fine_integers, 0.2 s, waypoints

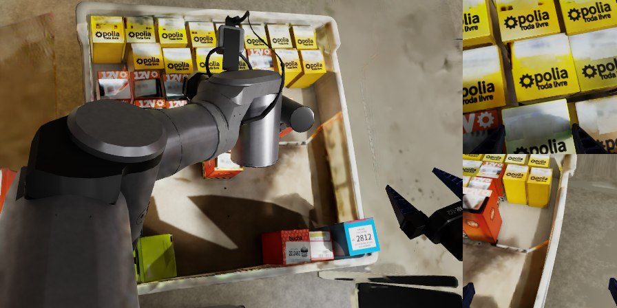R 248 -322 239, 79 21 -57, 27 -96 2, 103. L 466 -10 94, 56 -3 -83, -6 -100 0, 55. Camera 139 210 845, 23 -31 -92, -7 -95 31
24756,-32221,23881,-26666,-3897,-13944,10340,46613,-1049,9385,29830,-810,9181,5460

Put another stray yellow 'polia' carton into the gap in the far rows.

24756,-32221,23881,-26666,-3897,-13944,10340,46429,-985,8446,29859,-765,9136,5390
